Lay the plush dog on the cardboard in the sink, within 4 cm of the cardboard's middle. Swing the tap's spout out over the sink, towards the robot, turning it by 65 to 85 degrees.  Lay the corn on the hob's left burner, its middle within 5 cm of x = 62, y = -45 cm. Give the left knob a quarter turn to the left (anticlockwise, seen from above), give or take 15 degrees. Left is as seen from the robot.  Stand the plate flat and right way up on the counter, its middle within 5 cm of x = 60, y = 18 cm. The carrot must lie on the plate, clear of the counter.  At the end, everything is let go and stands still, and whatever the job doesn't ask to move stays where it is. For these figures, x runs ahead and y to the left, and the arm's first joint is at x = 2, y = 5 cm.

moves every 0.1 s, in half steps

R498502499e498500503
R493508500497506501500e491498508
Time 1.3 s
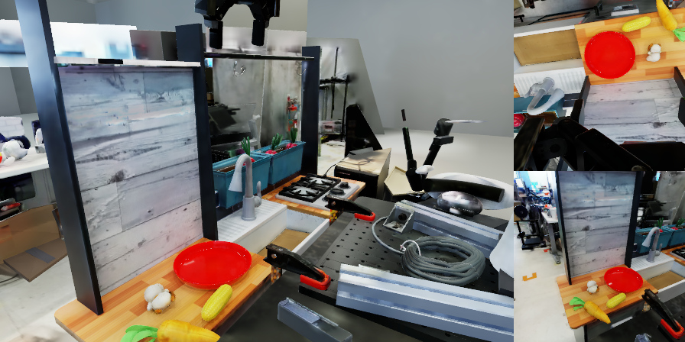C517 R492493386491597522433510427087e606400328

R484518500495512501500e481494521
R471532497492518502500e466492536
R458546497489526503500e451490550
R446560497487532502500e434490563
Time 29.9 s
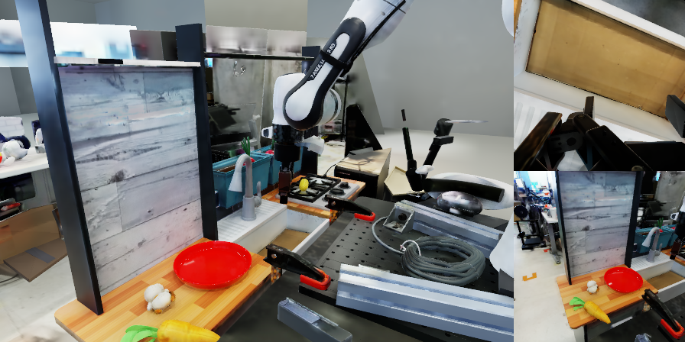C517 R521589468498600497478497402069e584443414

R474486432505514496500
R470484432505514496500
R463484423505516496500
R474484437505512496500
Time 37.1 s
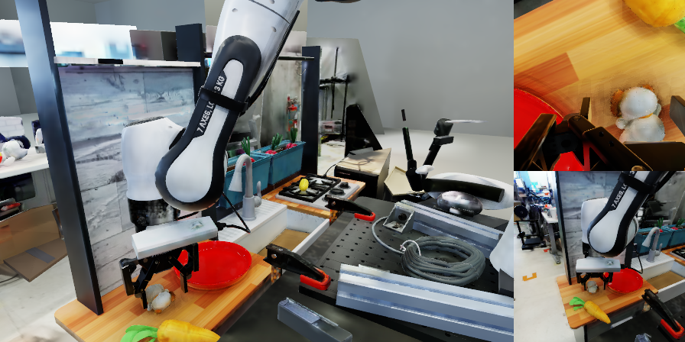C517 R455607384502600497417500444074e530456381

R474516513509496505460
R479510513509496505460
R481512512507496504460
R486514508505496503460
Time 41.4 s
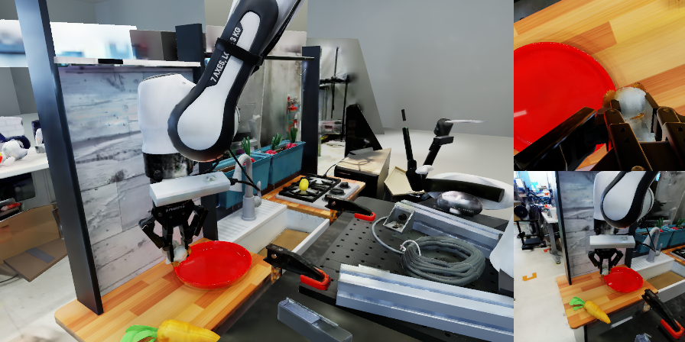C517 R461590398502600499417501444026e539441385

R558496552
R558490552502496504490
R561486554504496505490
R568486562505496503490
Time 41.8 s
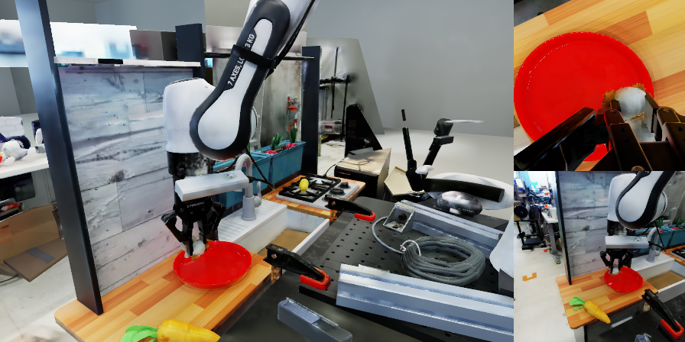C517 R469592407501600498417499444026e543441389

R560486553505496503490
R561486554505496503490
R562486556505496503490
R570488563506496501490
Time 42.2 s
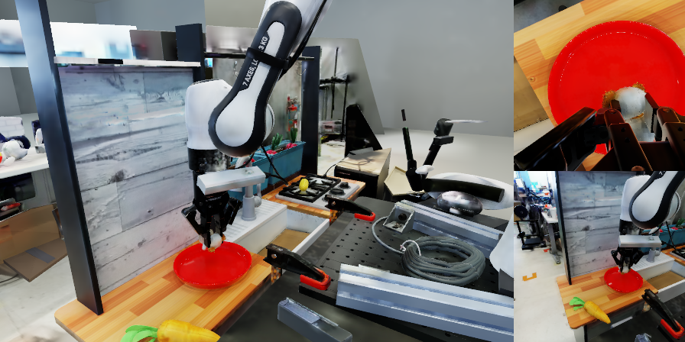C517 R477592415501600498417499444026e548440393

R560486553506496501490
R560486555506496501490
R562486556505496503490
R567488564505496503490
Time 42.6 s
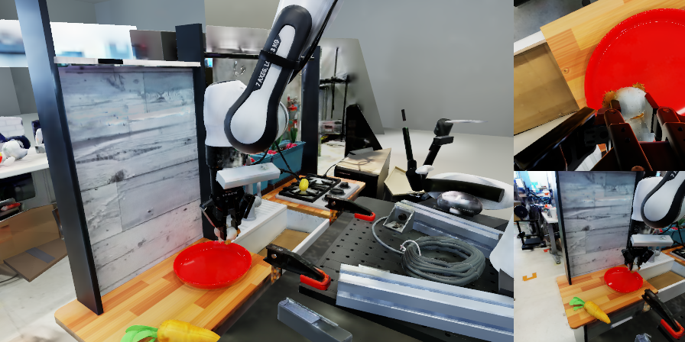C517 R485593424501600498417499444026e552440397

R558488552505496503490
R560488555506496501490
R560488555506496501490
R565490563506494501490
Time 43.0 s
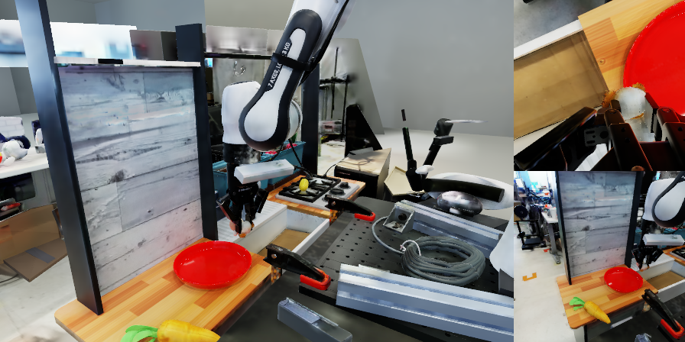C517 R493593433501600498417499444026e557439400

R553488551506494501490
R556490555506496501490
R557492558503496502490
R562494565503496502490
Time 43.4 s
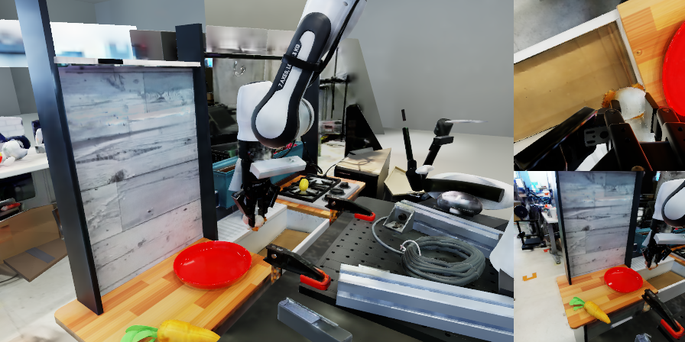C517 R502593442501600498417499444026e562439404

R551494555503496502490
R549496558503496502490
R546498564504496500490
R547500571
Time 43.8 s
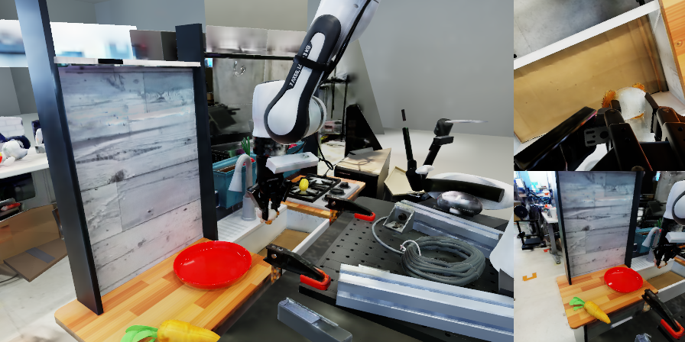C517 R510593451500600499418499443025e567440407

R538502559
R535526555
R530548552
R528568555
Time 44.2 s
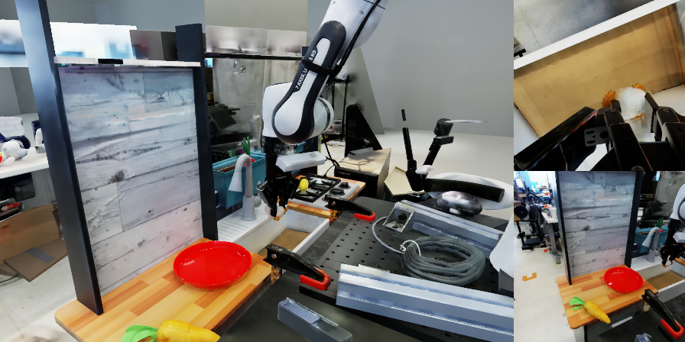C517 R516596459500600499418499443025e571443410

R523586548
R517598542
R511604536
R504584530506496501490
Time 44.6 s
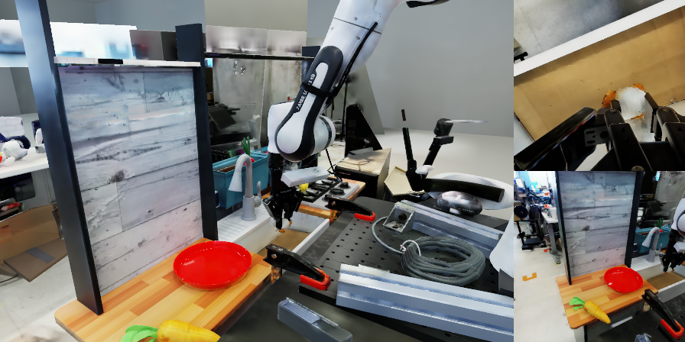C517 R520608463501600497417499444025e570453414

R499584530506496501490
R500586528506496501490
R499594530506496501490
R498580527508496502490
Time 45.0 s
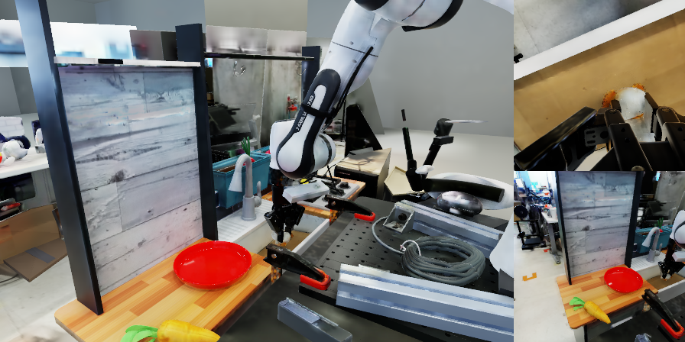C517 R521620465500600496417498444025e570464417

R494572522509496501490
R494562519509494501490
R490550517507494500490
R490542517507494500490
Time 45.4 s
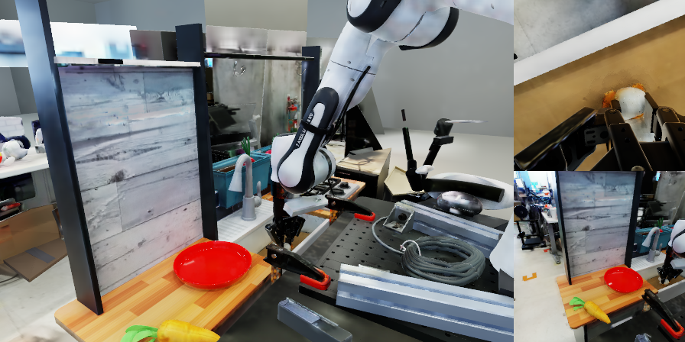C517 R522629466499600497417497444025e569472418

R491528516507496500490
R494518515508496498490
R495508513508496498537
R495504513508496498537
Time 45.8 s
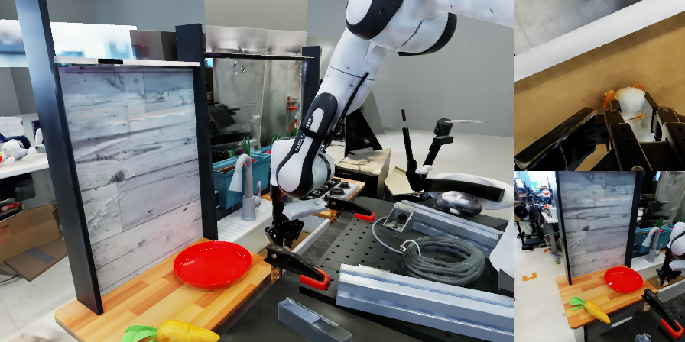C517 R521631466499600497417497444030e569475419

R496506511508496498537
R497506510507496500528
R496504507505496499518
R498502503504500500509
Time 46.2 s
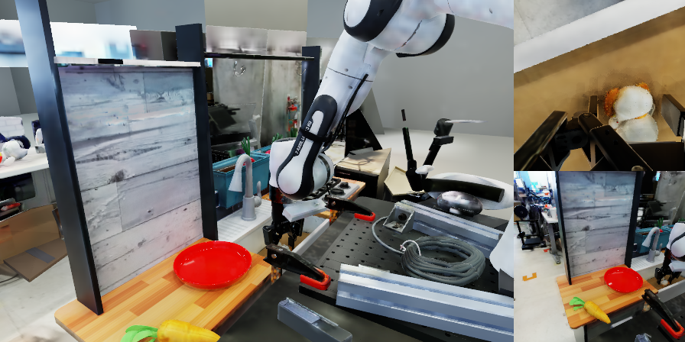C517 R521632467500600499419499442062e568475418

hold
hold
hold
hold
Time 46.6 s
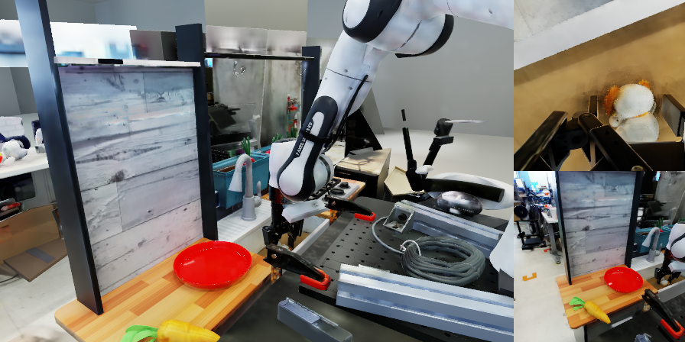C517 R521632468500600500418500442062e568475418

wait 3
R501456498
R501412498
R500366496
R502332489
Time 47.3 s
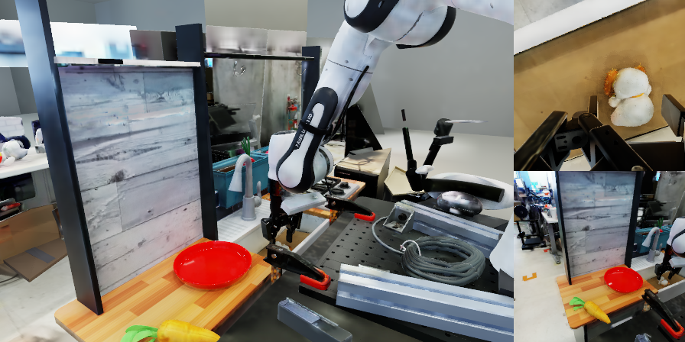C517 R519624470498600503418500442062e568469417

R508360482497498498491
R512356470497494501491
R514356464501490505493
R509344461504484509491
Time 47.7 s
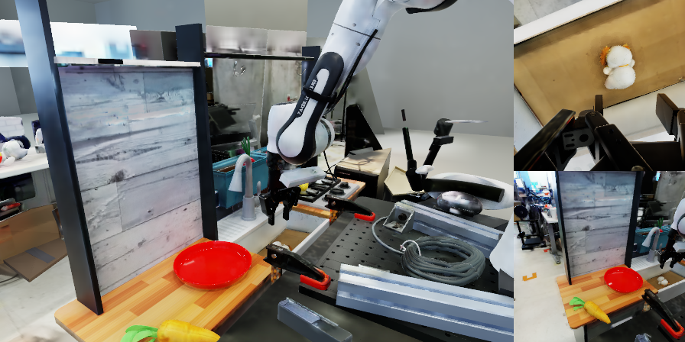C517 R517604470496600505419500441052e571453414

R505328464508482514491
R505320464510480515484
R511364465507482508492
R513366466507482508493
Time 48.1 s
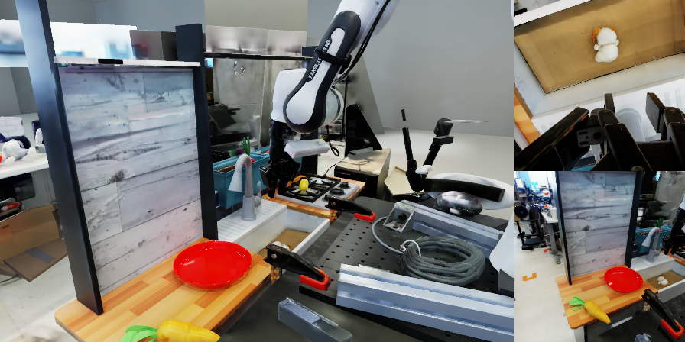C517 R515583469489599510423497436035e578436408

R508364466508480509492
R500348468511478513491
R486338476514478515482
R474336481516476516489
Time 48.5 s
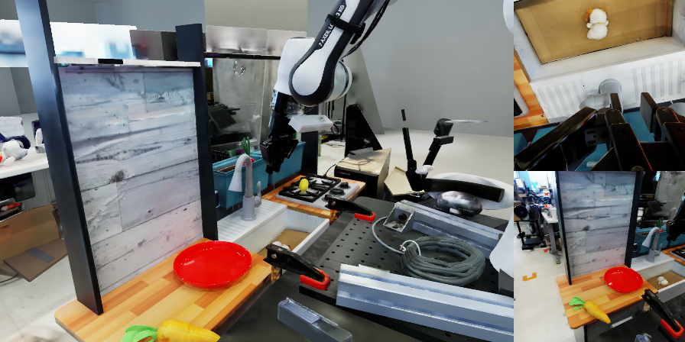C517 R511563468480597515430496429020e585425401

R459366488517478514482
R446400494515480513491
R441430498515482511493
R453456498508484509500
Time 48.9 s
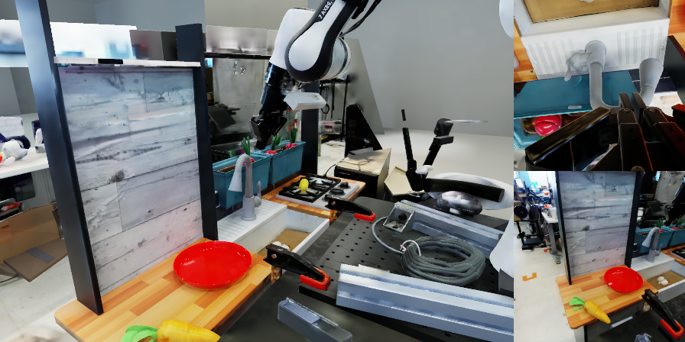C517 R502548468471593521436498423007e587419395

R455472506508486507494
R456482512506488506493
R453486517507490504495
R453492517507492504500
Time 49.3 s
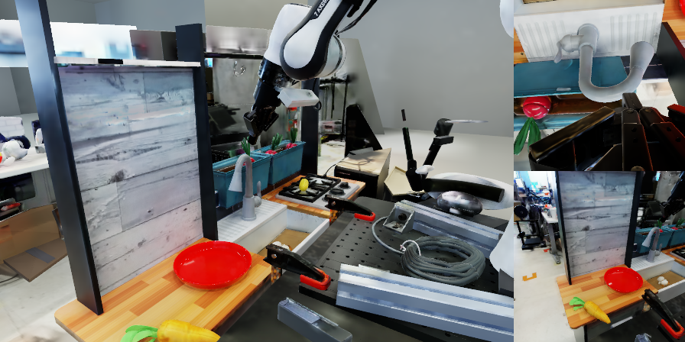C517 R497545468468592523439498421000e586419395

R461496517507492504500
R468500516505492503500
R474500517503494502500
R476500518503494502500
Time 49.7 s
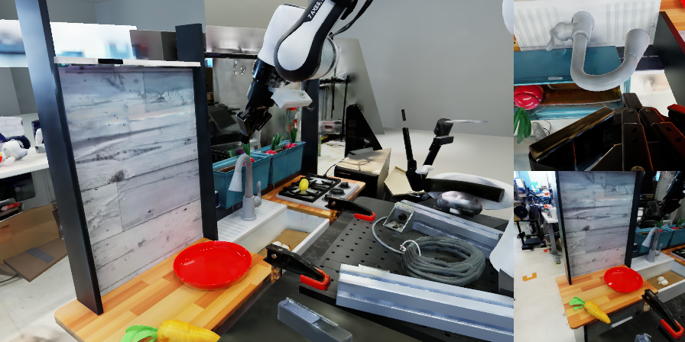C517 R492545469465591524441498420000e583420396

R476498518505494503500
R474498517506492501500
R480500514504494500500
R486500513504494500500
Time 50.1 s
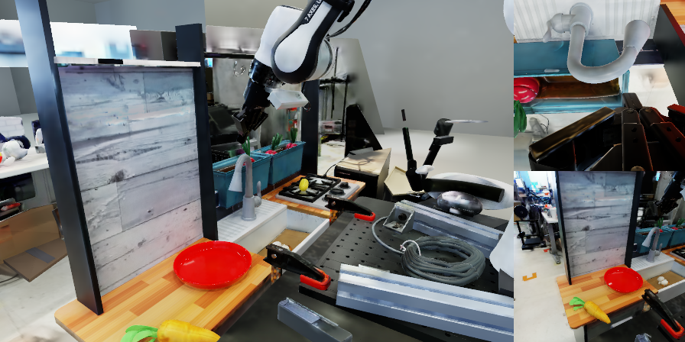C517 R489545470464590524442499419000e582421397

R491500511
R494500510
R497498510
R495498509
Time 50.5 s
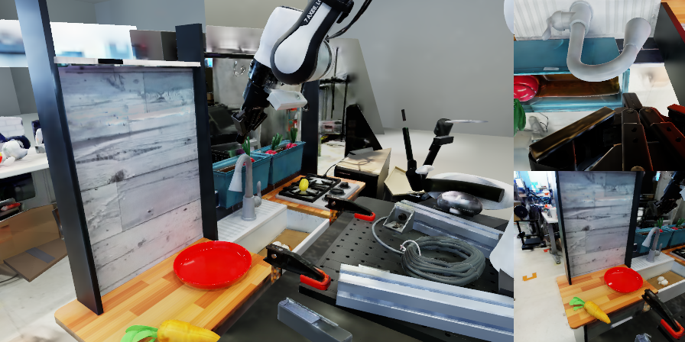C517 R489545470464590525442499418000e582422397

R496498507
R497500505
hold
hold
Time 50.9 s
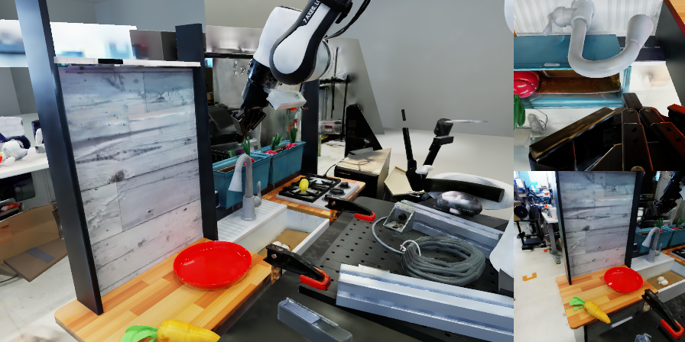C517 R488545471463590525443500418000e582422397

hold
hold
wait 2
R489526507
R479552516
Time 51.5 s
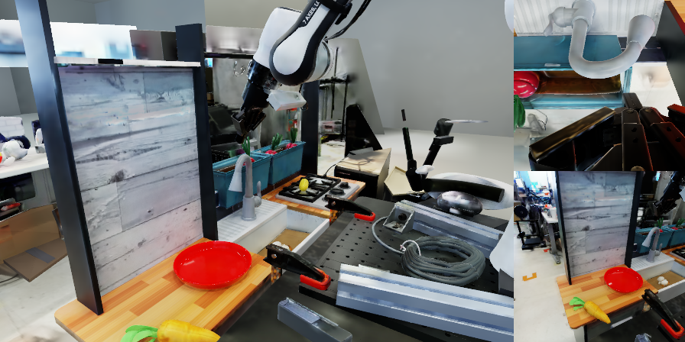C517 R488545472464590525444500417000e582422398

R471566518
R462582522
R457588526
R458588529
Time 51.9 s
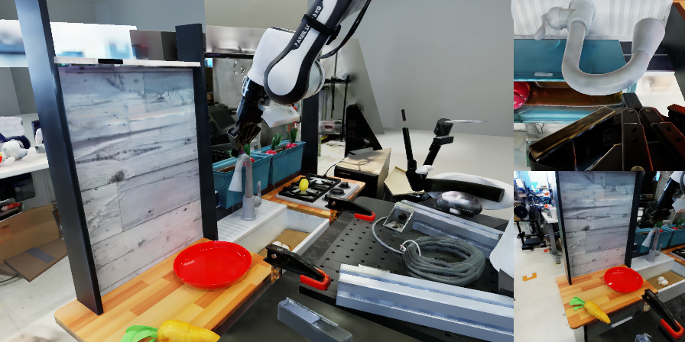C517 R484557474464590525445501417000e575430403

R465564524
R476538518498506503500
R501512505499506502500
R500500500500500500500
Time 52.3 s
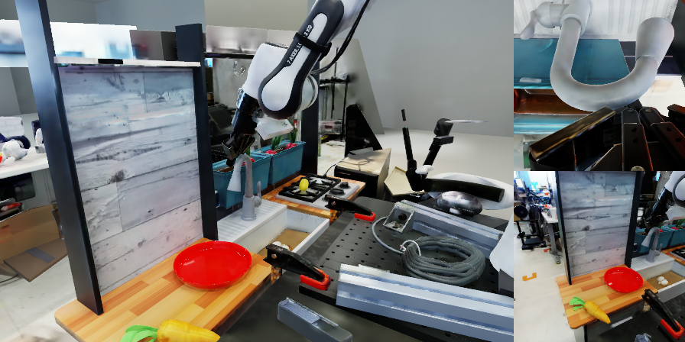C517 R481563475463590525445501416000e572436406

R500500500
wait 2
R500490500498504499500
R500478500497506501500
R512478495497506501500
R523480488497506501500
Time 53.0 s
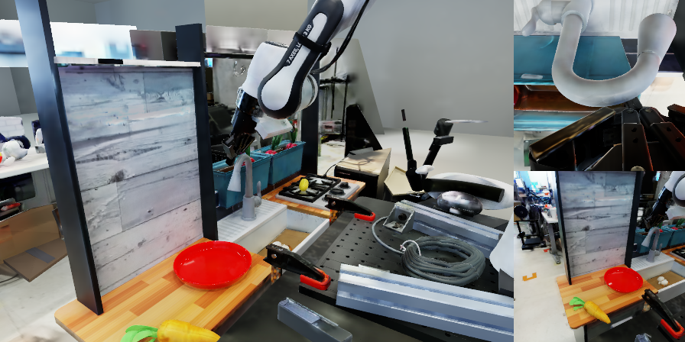C517 R481562476463590525445501416000e572436406

R536484477496506500500
R547486467496506500500
R557488461497506501500
R563488458497506501500
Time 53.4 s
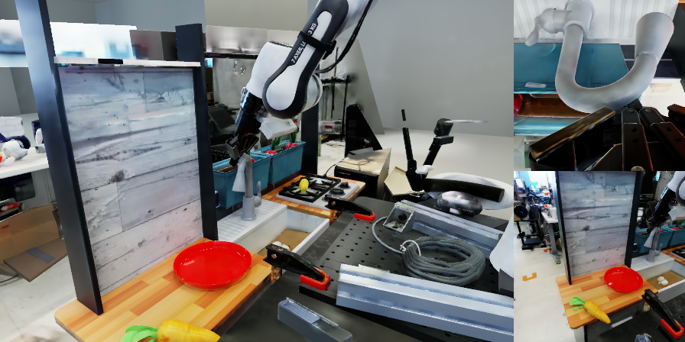C517 R484563474463590525445501416000e573434405

R566490462
R568490465
R566490473
R566490478
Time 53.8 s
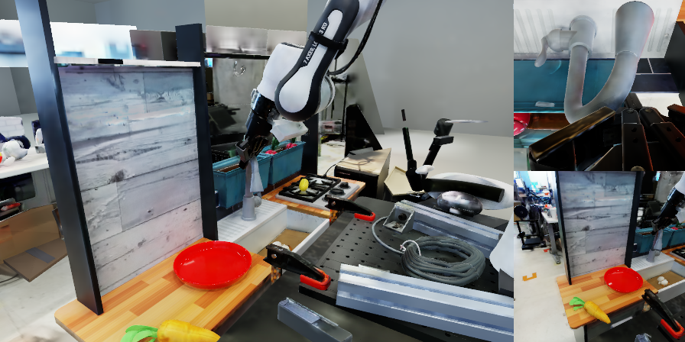C517 R491564471463590525444500417000e575431404

R562490485
R558492487
R552492490
R546492492
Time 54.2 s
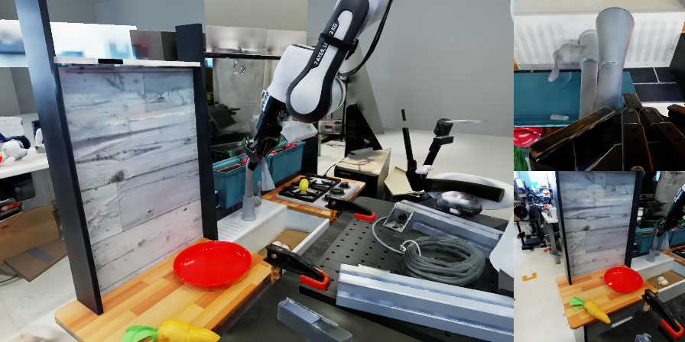C517 R497565471464590525443500418000e578430404

R539490492
R536488493
R532488493
R527488493
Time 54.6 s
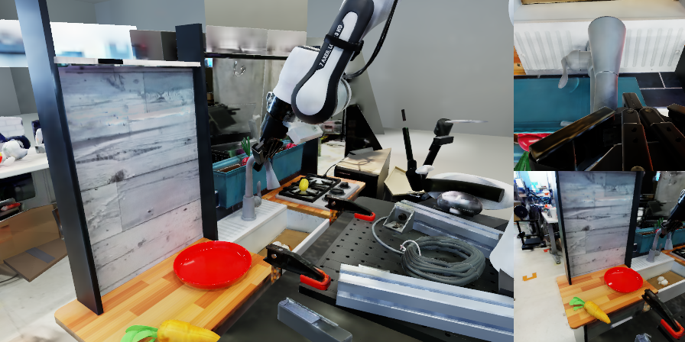C517 R501565472464590525443500418000e580430405

R513486461498500499500
R499484430497500498500
R491482416496500495500
R482482402497502494500
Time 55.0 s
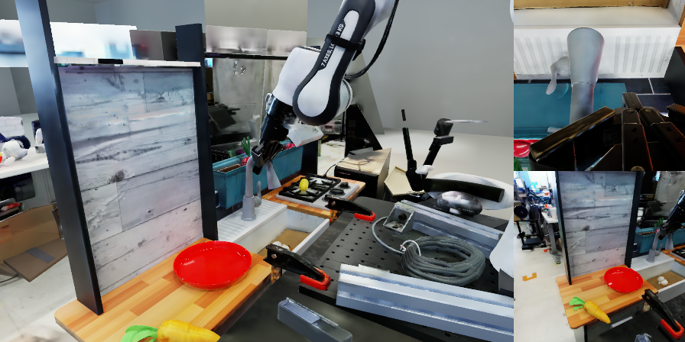C517 R500566466464591523445499417000e578429403

R480482398497504494500
R482482399497506494500
R479490400493506492500
R480496403493506489500
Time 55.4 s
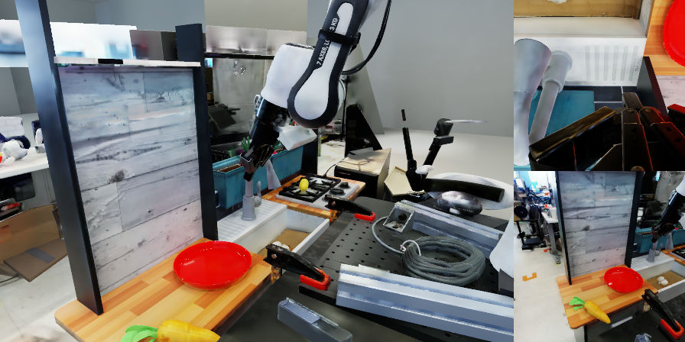C517 R493567452467592521446500416000e569425396

R481502408491508488500
R481512413490508485500
R477518415488510484500
R477522420489510482500
